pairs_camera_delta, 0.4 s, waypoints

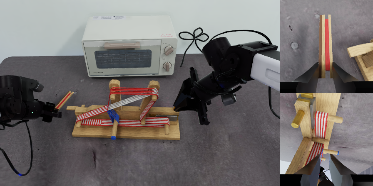R 104 38 613, -60 48 64, 1 81 -59, 13. L -295 60 739, 27 8 96, 94 19 -28, 21. Camera 606, 0 -73 -69

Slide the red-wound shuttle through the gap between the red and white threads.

R: position x=-70 y=+9 z=-17 rotation rx=+31.4 ry=+6.6 rz=-2.5 grip=-13 | L: position x=+40 y=+12 z=-94 rotation rx=+0.6 ry=-1.5 rz=-15.9 grip=-12
